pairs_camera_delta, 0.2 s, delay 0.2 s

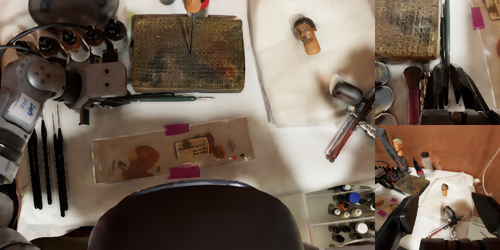R 281 -22 532, -48 -77 41, 87 -46 16, 80. L -106 -46 726, 65 10 76, 4 98 -17, 10. Camera 719, 0 -16 -99

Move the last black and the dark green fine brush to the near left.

R: position x=+0 y=+0 z=+0 | L: position x=-6 y=-3 z=-35 rotation rx=-0.5 ry=-0.4 rz=-0.8 grip=-10
